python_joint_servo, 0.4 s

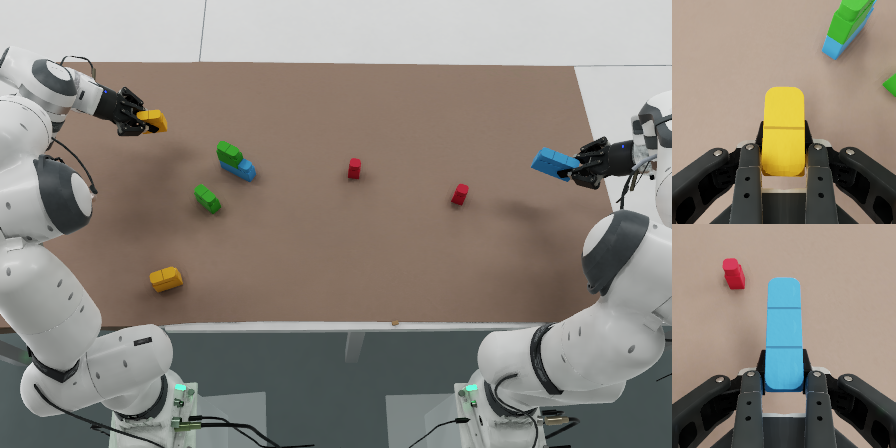R joints -10 -3 -27 -129 44 112 -123, 475 -566 151, 29 59 -75, 90 -43 1, 31. L joints 16 20 -4 -104 -43 112 118, 631 440 110, 12 -64 -76, -99 -17 -1, 31. Camera -180 0 1181, 44 -2 -90, -1 -100 2
right.servo_j([-0.181, -0.048, -0.467, -2.252, 0.764, 1.947, -2.145])
right.gripper.move(0.031)
left.servo_j([0.274, 0.347, -0.064, -1.811, -0.758, 1.952, 2.062])
left.gripper.move(0.031)

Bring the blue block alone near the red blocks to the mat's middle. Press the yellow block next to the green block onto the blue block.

right.servo_j([-0.122, -0.193, -0.371, -2.418, 0.728, 2.071, -2.054])
right.gripper.move(0.000)
left.servo_j([0.237, 0.201, -0.088, -1.972, -0.772, 1.998, 2.014])
left.gripper.move(0.000)
